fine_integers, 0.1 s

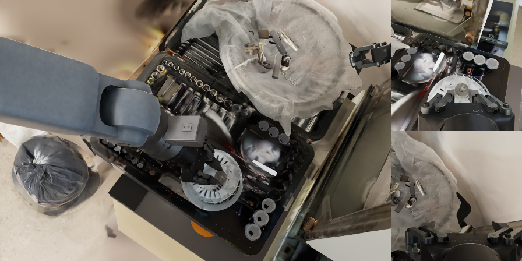R 674 -265 231, 54 -8 -84, 43 -83 36, 103. L 383 -56 48, 5 -64 -77, -100 -9 0, 26. Camera 143 51 870, 36 -4 -93, 29 -95 15
67378,-26508,23108,26899,7780,7564,10320,38339,-5571,4828,19050,-17484,6898,2585

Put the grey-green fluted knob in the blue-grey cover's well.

67359,-26486,23088,26897,7790,7539,10320,38500,-5668,4511,19016,-17510,6946,1544
